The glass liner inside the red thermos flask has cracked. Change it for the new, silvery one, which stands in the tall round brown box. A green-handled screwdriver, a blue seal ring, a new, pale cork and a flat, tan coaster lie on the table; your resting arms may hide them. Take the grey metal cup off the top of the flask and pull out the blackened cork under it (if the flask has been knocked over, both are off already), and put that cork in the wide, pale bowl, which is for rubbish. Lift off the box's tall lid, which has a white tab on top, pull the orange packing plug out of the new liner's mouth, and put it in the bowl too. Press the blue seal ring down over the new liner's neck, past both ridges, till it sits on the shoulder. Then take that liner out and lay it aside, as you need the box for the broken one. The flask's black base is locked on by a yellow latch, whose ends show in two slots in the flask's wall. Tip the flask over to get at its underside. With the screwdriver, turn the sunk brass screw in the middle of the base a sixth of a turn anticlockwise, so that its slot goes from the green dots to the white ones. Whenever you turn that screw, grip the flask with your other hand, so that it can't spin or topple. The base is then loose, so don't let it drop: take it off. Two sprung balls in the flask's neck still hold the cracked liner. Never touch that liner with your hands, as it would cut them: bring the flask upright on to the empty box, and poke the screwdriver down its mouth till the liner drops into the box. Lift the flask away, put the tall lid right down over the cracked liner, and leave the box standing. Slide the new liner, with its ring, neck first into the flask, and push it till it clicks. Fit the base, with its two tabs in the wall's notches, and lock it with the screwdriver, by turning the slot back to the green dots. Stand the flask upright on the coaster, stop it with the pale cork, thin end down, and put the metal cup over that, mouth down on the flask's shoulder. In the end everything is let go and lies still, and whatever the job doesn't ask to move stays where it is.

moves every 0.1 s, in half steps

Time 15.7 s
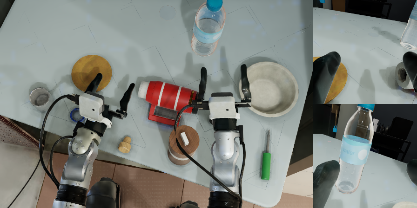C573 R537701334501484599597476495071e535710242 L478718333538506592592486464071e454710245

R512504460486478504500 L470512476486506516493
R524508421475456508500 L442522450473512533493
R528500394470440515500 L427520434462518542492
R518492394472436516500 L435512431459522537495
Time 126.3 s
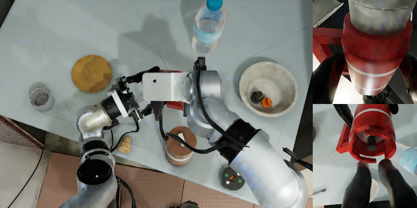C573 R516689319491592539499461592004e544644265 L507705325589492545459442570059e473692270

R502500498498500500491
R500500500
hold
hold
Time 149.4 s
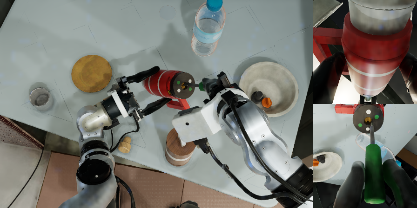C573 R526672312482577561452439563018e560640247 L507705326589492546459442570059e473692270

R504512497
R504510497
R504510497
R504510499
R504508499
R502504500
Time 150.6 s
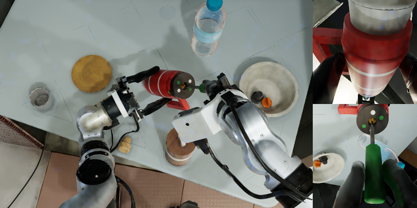C573 R526674312482578560453440564018e560640247 L507705326589492546459442570059e473692270

R493508505
R493508505
R493508505
R495508505
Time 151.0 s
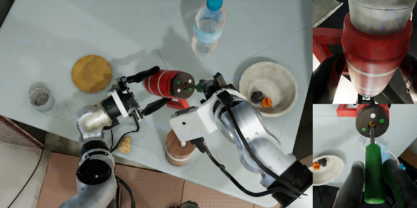C573 R525676312482578560453440564018e559640248 L507705326589492546459442570059e473692270

R496504503
hold
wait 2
R500500500491516509490
R500500498480530515490
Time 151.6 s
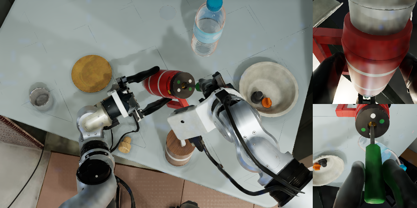C573 R524677313484579559456441567018e558640250 L506705326589492546459442570059e473692270

R500500498471542523490
R501498496469546523490
R501498496469546525490
R501498494469546525490
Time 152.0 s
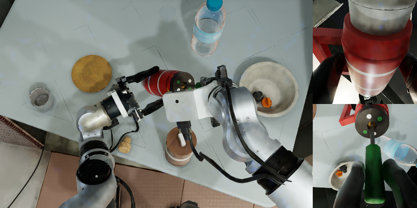C573 R524677313488587548483450585018e554638254 L506705326589492546459442570059e473692270

R501498494469546525490
R499498494469546523490
R499496496469546523490
R499496496469546523490
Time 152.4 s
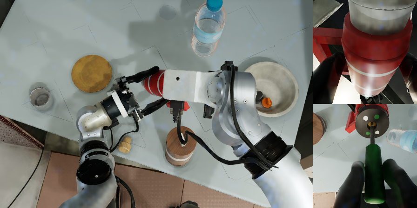C573 R524677313489593536513466593018e549637258 L506705326589492546459442570059e473692270

R501498496469546525490
R501498494471546525490
R499498494473542522490
R499498496475538520490
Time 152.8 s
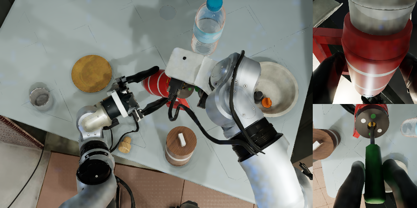C573 R524677312486596524540484590018e543638261 L506705326589492546459441570059e473692270

R502498498482528515490
R502498498488520512490
R502498498493510507490
R500498498496504503490
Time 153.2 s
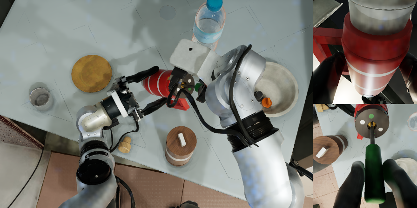C573 R524677312483597519550492586018e540638263 L506705326588492546459442570059e473692270

hold
hold
hold
hold
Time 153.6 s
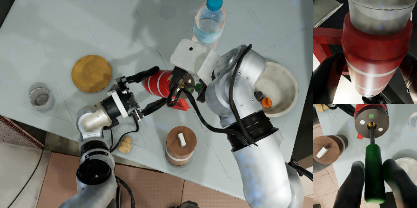C573 R524677312483597518551493586018e540638263 L506705326589493546459442570059e473692270

hold
hold
R500496498506494497490
R500498500509486495490
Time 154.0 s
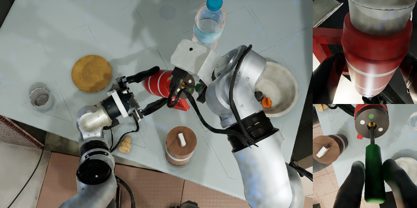C573 R524677312483597519549491587018e541638263 L507705325589492545459441570059e473692270

R500498500515480492490
R498498502515476490490
R507484495511482492490
R517468489506490497490
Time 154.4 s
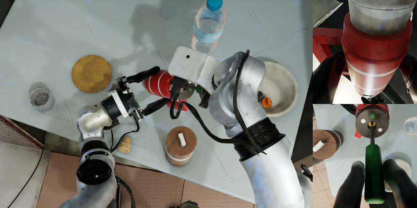C573 R525675311484596523540485590018e545637260 L507705326589492545459441570059e472692270

R533480477507500507490 L484504517511500521490
R548500472513506516490 L472506531525500543490
R553544464520512535490 L467512535533502560490
R547578461525510547490 L471514533536504563490
